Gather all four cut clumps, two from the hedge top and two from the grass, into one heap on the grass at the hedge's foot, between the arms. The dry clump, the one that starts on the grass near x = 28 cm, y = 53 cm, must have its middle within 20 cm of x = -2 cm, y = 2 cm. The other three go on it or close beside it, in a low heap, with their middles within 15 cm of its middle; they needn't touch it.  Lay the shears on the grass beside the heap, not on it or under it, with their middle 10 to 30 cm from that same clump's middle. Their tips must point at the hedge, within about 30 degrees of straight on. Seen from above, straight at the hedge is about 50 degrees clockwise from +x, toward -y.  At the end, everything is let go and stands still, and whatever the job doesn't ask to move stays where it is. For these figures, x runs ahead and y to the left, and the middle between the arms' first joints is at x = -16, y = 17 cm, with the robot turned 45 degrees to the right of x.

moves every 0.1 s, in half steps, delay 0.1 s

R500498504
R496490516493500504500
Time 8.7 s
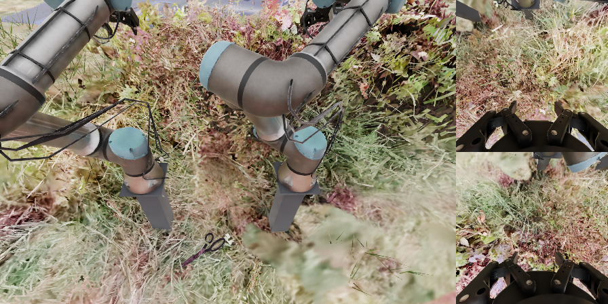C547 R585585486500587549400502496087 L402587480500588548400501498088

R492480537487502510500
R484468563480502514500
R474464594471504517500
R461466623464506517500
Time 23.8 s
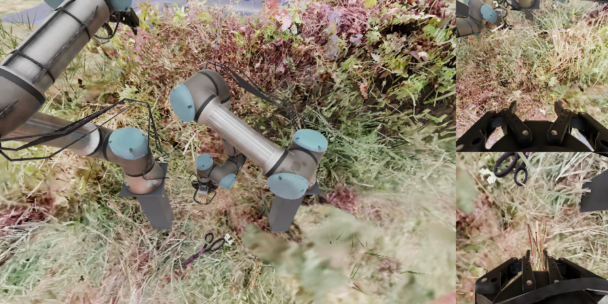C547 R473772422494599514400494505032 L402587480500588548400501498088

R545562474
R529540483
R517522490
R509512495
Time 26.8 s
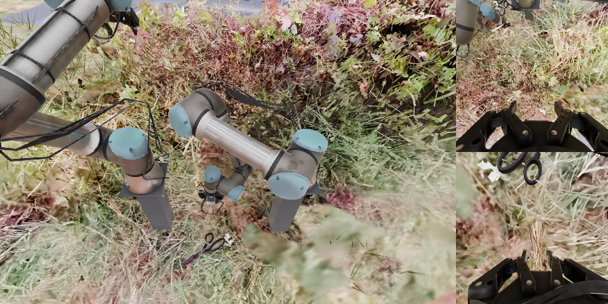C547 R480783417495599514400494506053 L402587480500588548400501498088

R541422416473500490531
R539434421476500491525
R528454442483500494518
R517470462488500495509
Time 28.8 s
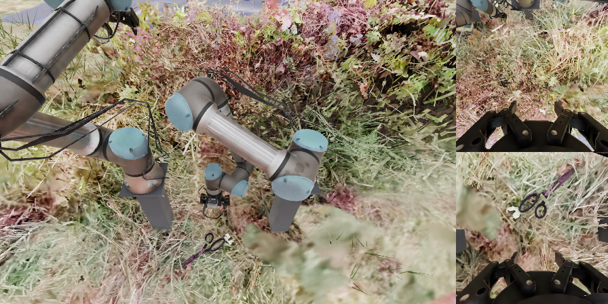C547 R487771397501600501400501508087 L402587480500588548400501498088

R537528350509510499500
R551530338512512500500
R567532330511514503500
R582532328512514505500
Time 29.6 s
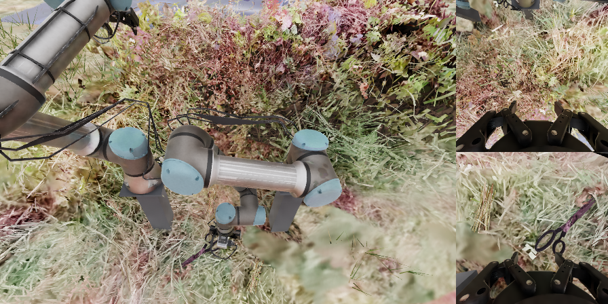C547 R501778358499600509402498518087 L402587480500588548400501498088

R640530375508514514500
R643528392506514515500
R642526409505514516500
R635524425502512515500
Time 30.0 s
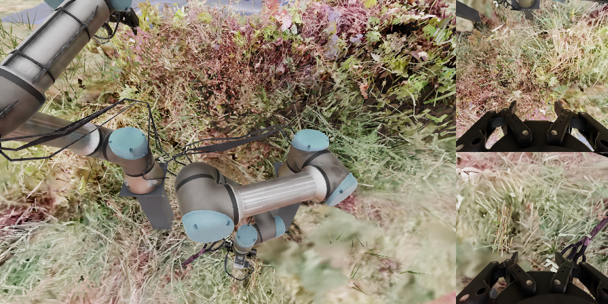C547 R518781342495599513403492523087 L402587480500588548400501498088

R625520440502512515500
R612518455501510513500
R598514465500508512500
R579512477499506510500
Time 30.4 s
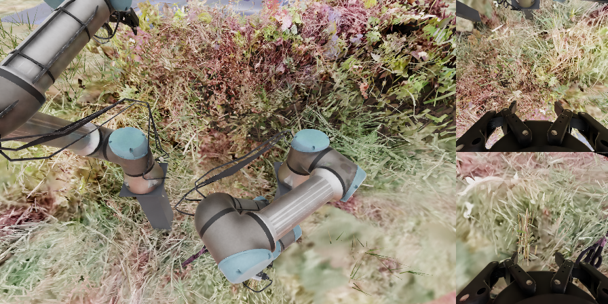C547 R533783334489598514405485528087 L402587480500588548400501498088

R556510485500504507500
R537506492
R521504497
R512504500
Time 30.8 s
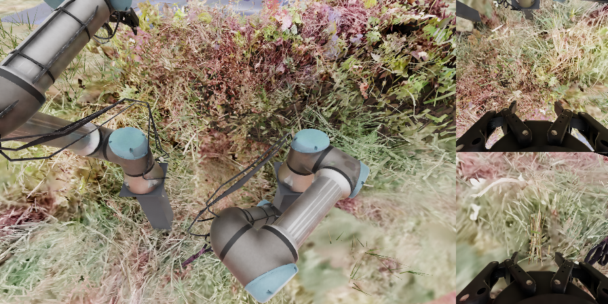C547 R541784332486598514406482530087 L402587480500588548400501498088

R505502501
hold
hold
hold
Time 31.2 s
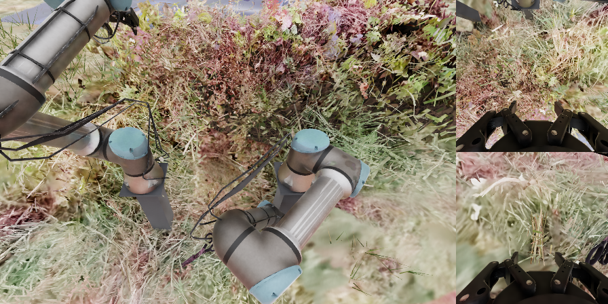C547 R542785332486598514406482530087 L402587480500588548400501498088

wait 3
L494504501500498500500
L477518500497492499500
L451542499495480499500
L416570496489468497500
L382600489485454495500
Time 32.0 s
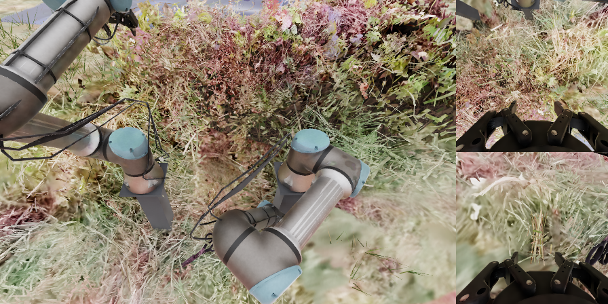C547 R542785332486598515406482530087 L399589480498588547400501495088

L348628474481442495500
L318652452479430492500
L295674424475420489500
L338640431481436491500
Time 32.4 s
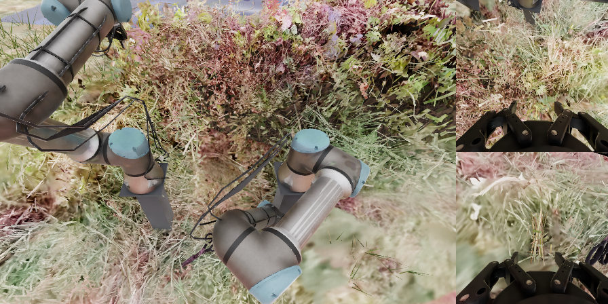C547 R542785332486598515406482530087 L382603478490591539404502472088

L329652403480430489500
L327664372479424484500
L363632390484438489500
L358650354484430484500
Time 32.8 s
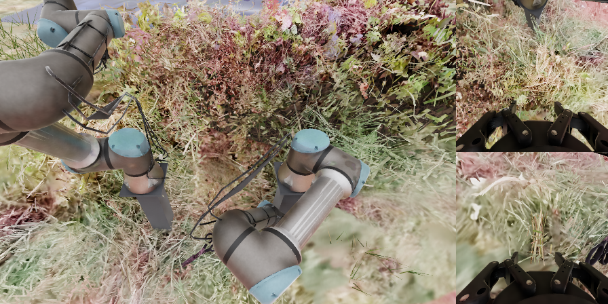C547 R542785332486598515406482530087 L358624465484595526419503442088

L362662321483422482500
L394630351486438485500
L400644320485430483500
L417652296486424480500
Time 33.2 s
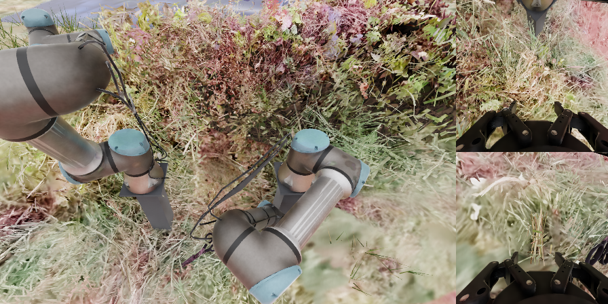C547 R542785332486598514406482530087 L344639449485597516436503423088

L441620333488440484500
L454628311489434481500
L474628302491432480500
L490632290491428480500
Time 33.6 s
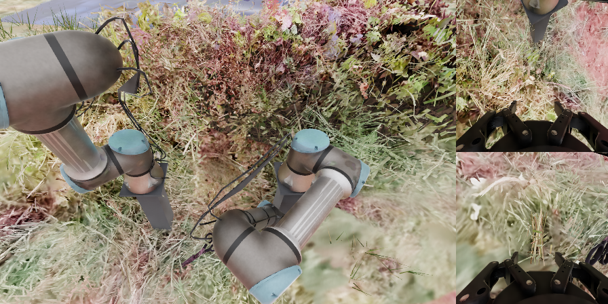C547 R542785332486598514406482530087 L336655427489599507460502408088

L507628292492428479500
L522614313493434481500
L528592347495446484500
L526566387497460488500
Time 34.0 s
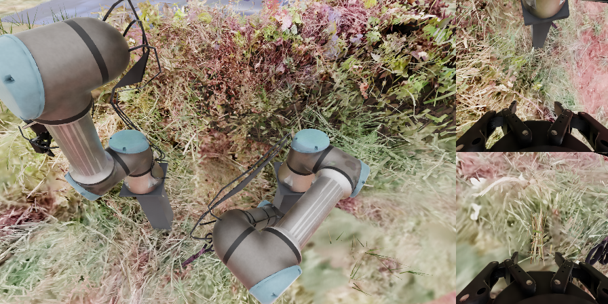C547 R542785332486598514406482530087 L335671400497600501491500400088

L520542428498474492500
L513524460500486496500
L508514479501492497500
L504508491
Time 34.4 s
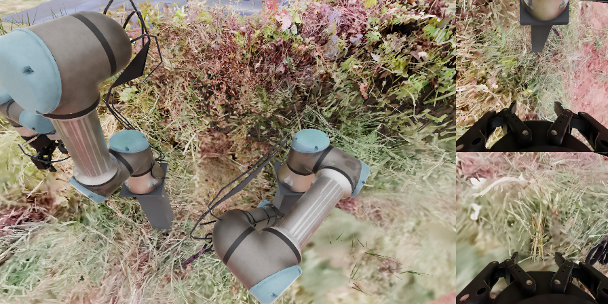C547 R542785332486598514406482530087 L338676392499600500501500400088

L501504495
hold
hold
hold
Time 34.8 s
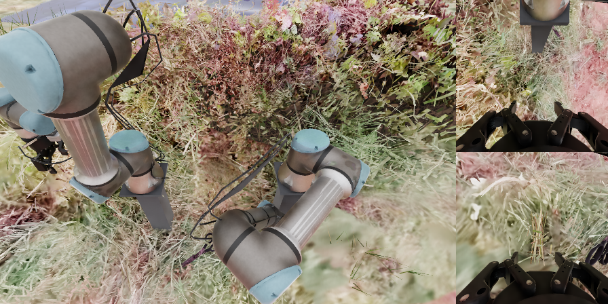C547 R542785332486598514406482530087 L338677391500600500503500400088

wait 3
L499502503
L493512509499504498500
L486526515499508498500
L477544523499514498500
L467564531498520497500
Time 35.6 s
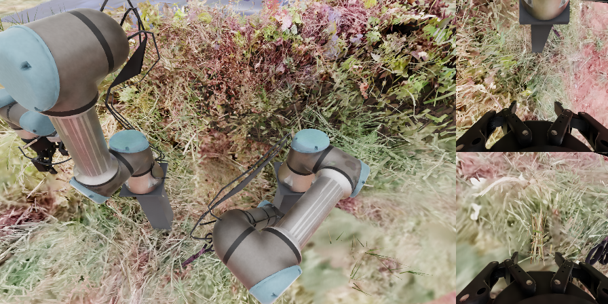C547 R542785332486598514406482530087 L337679392501600500501500400088

L461584540498526497500
L456606544497530495500
L457626549499536494500
L460646549499538494500
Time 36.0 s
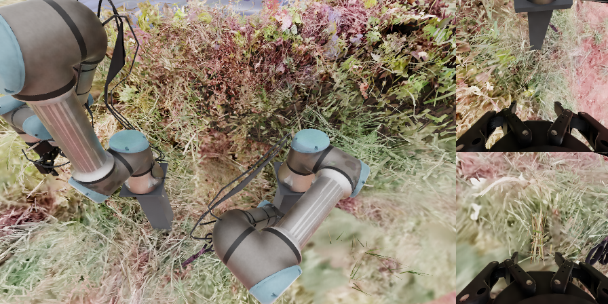C547 R542785332486598514406482530087 L333688396502600499492499400088

L468664549499542494500
L480680544498544492500
L493692539499546491500
L509700532499548491500
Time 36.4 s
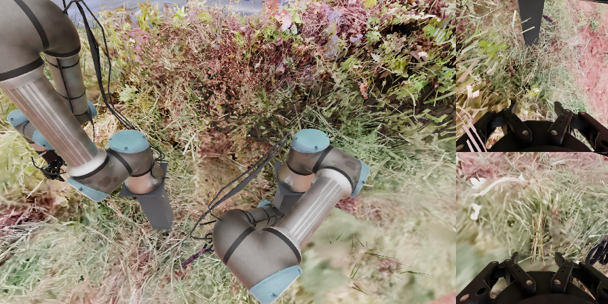C547 R542785332486598514406482530087 L329707402505600498475499403088

L525704522499548491500
L539702512499548491500
L554698501499546491500
L564688490499546491500
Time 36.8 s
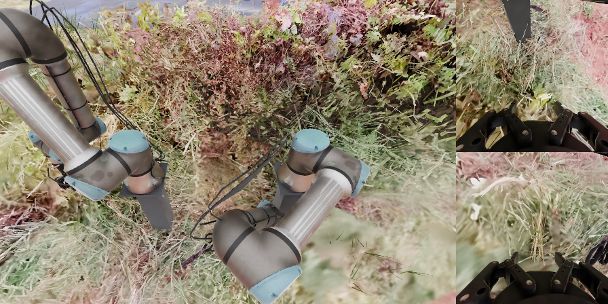C547 R542785332486598514406482530087 L332734405509600496454500411088

L572676481499544491500
L578660475499540491500
L579642469500536493500
L576620467500532493500
